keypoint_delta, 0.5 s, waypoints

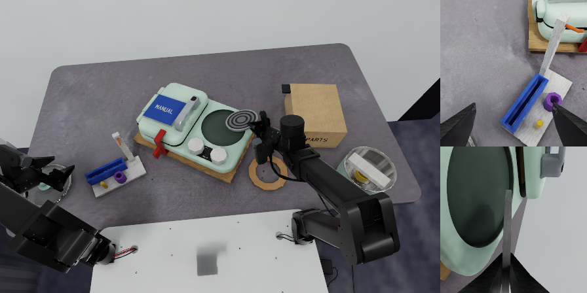R 92 713 491, -59 39 71, -25 -92 30, 6. L -463 666 327, 31 61 72, 92 0 -40, 71. Camera 865, -1 87 50, 100 1 0

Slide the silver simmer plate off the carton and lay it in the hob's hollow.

R455516523466493469467505463 L500500500504500498495500502
